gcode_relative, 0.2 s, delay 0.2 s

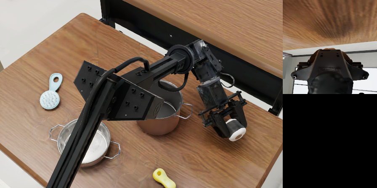R 408 -91 52, -29 -76 -58, 94 -35 0, 30. Camera 26 -165 610, 49 37 -79, 61 -80 0

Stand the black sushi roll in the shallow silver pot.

G91 G1 X0.0 Y-0.3 Z1.0 A0.0 B0.0 C0.0 S23.2
